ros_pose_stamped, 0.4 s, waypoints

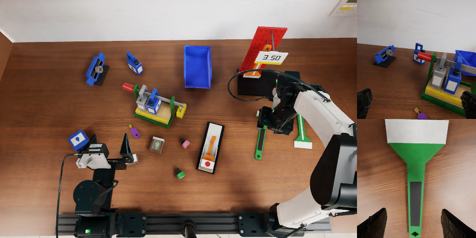R 312 -276 58, -2 1 -100, -28 -96 0, 57. L 244 245 174, 100 -1 -8, 0 -100 9, 93. Camera 56 36 790, 37 1 -93, -1 -100 -1
right_pose: {position: {x: 0.3123, y: -0.2756, z: 0.0582}, orientation: {x: -0.990, y: 0.143, z: 0.011, w: 0.003}}
right_gripper: {position: 0.0571}
left_pose: {position: {x: 0.2438, y: 0.2451, z: 0.1742}, orientation: {x: 0.736, y: 0.030, z: 0.676, w: 0.032}}
left_gripper: {position: 0.0926}

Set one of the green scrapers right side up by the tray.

right_pose: {position: {x: 0.3168, y: -0.2790, z: 0.0597}, orientation: {x: -0.989, y: 0.150, z: 0.009, w: 0.002}}
right_gripper: {position: 0.0560}
